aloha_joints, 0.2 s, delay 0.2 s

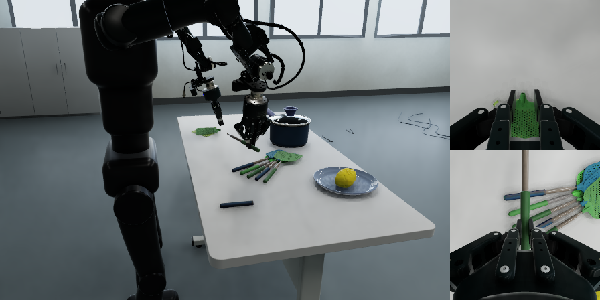R joints 102 -12 -48 72 -114 -2 37, 373 -118 111, -1 26 -97, 95 31 7, 13. L joints -77 44 36 -80 -132 19 -15, 366 376 48, 28 -1 -96, -5 -100 -1, 28. Camera 69 -1220 509, 18 92 -35, 98 -19 0
[-1.351, 0.777, 0.636, -1.399, -2.303, 0.329, -0.254, 0.31, 1.779, -0.218, -0.840, 1.255, -1.988, -0.038, 0.649, 0.15]

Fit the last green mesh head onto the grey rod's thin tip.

[-1.331, 0.756, 0.634, -1.374, -2.300, 0.323, -0.243, 0.32, 1.798, -0.205, -0.869, 1.257, -1.970, -0.055, 0.645, 0.00]
